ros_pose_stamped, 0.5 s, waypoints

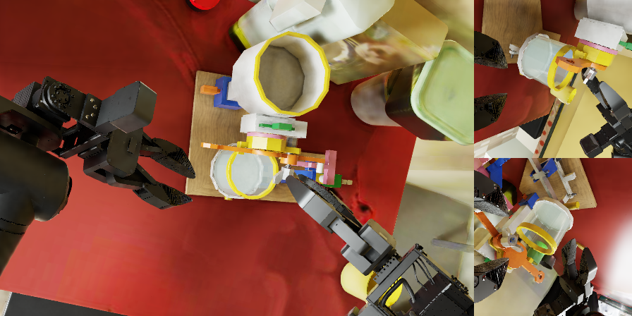R 451 -10 198, 46 74 -49, -19 62 76, 60. L 399 118 108, -13 -93 -35, -92 -2 40, 35. Camera 366 336 868, 12 -35 -93, 28 -89 37
right_pose: {position: {x: 0.4514, y: -0.0101, z: 0.1981}, orientation: {x: 0.018, y: 0.863, z: 0.434, w: 0.260}}
right_gripper: {position: 0.0597}
left_pose: {position: {x: 0.3990, y: 0.1177, z: 0.1082}, orientation: {x: 0.661, y: -0.488, z: 0.274, w: 0.501}}
left_gripper: {position: 0.0349}

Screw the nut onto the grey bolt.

right_pose: {position: {x: 0.4486, y: -0.0029, z: 0.2049}, orientation: {x: -0.043, y: 0.916, z: 0.293, w: 0.273}}
right_gripper: {position: 0.0606}
left_pose: {position: {x: 0.3990, y: 0.1177, z: 0.1081}, orientation: {x: 0.661, y: -0.488, z: 0.274, w: 0.501}}
left_gripper: {position: 0.0351}
